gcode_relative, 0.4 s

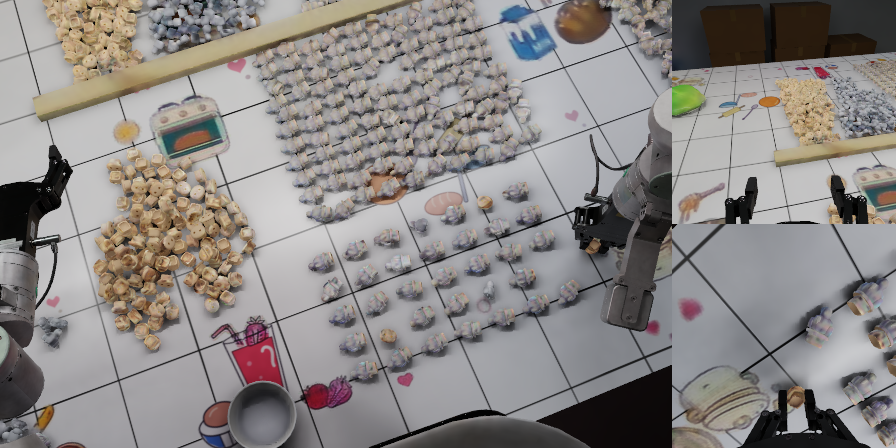R 276 -410 25, -1 0 -100, 58 82 0, 16. L 563 210 155, 95 -18 -27, -18 -98 1, 70. Camera 110 7 877, 34 -13 -93, -36 -93 0

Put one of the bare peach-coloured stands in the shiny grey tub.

T1 G91 G1 X0.0 Y0.6 Z19.2 A-0.1 B-0.2 C0.0 S0.0
